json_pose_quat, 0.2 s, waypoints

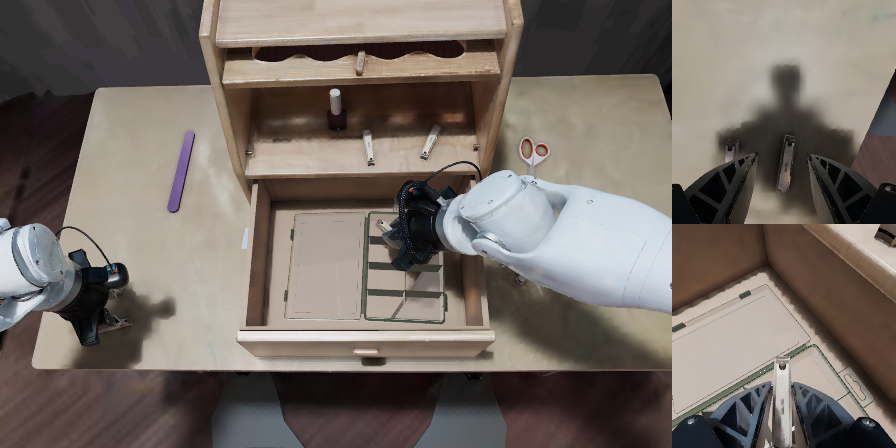R 456 -61 117, 26 52 -81, 84 -53 -7, 13. L 334 403 71, 2 -3 -100, -94 -34 0, 39. Camera 150 -9 867, 39 5 -92, 2 -100 -5
{"right": {"position": [0.456, -0.061, 0.117], "rotation": [0.176, -0.839, -0.451, -0.249], "gripper": 0.013}, "left": {"position": [0.334, 0.403, 0.071], "rotation": [0.009, 0.820, -0.572, 0.016], "gripper": 0.039}}

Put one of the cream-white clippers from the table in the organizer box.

{"right": {"position": [0.455, -0.057, 0.112], "rotation": [0.182, -0.836, -0.454, -0.250], "gripper": 0.000}, "left": {"position": [0.331, 0.411, 0.067], "rotation": [0.005, 0.818, -0.575, 0.009], "gripper": 0.040}}
